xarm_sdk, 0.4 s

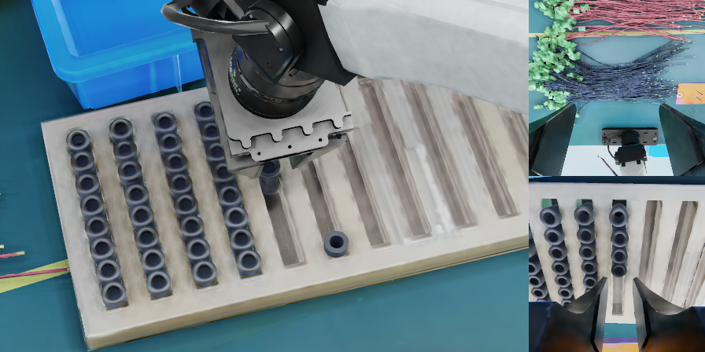R 363 -133 56, 36 -1 -93, -6 -100 -1, 26. L 276 344 317, 50 -1 -87, -1 -100 0, 87. Camera -57 18 821, 46 -16 -87, -32 -95 1
right.set_servo_cartesian([363.1, -132.8, 55.7, -179.6, -21.0, -3.5])
right.set_gripper_position(251)
left.set_servo_cartesian([275.7, 343.7, 316.8, 179.8, -29.9, -0.4])
left.set_gripper_position(850)

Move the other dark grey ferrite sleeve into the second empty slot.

right.set_servo_cartesian([369.3, -135.9, 51.4, -179.7, -20.6, -4.5])
right.set_gripper_position(243)
left.set_servo_cartesian([275.6, 343.7, 316.8, 179.8, -29.9, -0.4])
